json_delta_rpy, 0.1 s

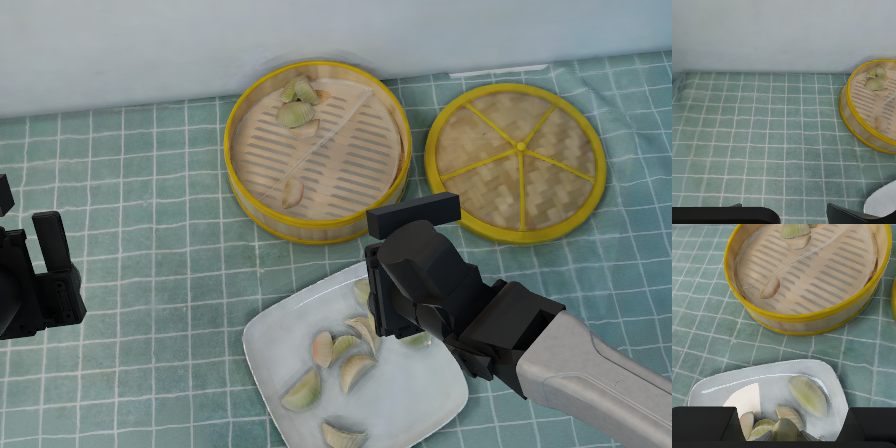R 320 -47 116, 58 30 -76, 21 -95 -21, 22. L 338 294 268, 73 -2 -68, -1 -100 2, 73. Camera 85 40 910, 40 -5 -92, -14 -99 0

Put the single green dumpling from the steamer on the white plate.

{"right": {"position": {"x": -5.6, "y": -2.7, "z": -2.6}, "rotation": {"roll": -0.2, "pitch": 0.4, "yaw": 0.1}, "grip": 0.23}}
